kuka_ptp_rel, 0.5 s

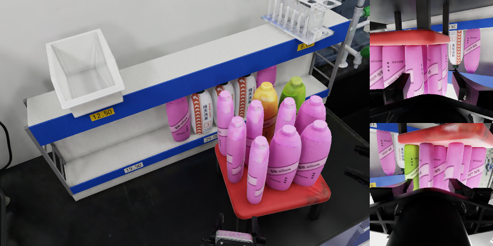R joints 35 25 -2 6 -14 -6, 186 -170 232, 83 55 -7, -55 83 -4, 67. L joints -34 28 0 -6 -14 6, 191 176 206, 83 -53 -14, 54 84 2, 68. Camera -99 369 905, 67 -22 -71, -41 -91 -10

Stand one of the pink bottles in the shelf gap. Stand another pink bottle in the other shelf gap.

R: PTP_REL {A1 2.17, A2 4.22, A3 -0.85, A4 -11.81, A5 -4.51, A6 12.03}
R: GRIP(67.4)
L: PTP_REL {A1 -4.43, A2 4.32, A3 -1.02, A4 0.35, A5 -5.10, A6 -0.89}
L: GRIP(67.2)
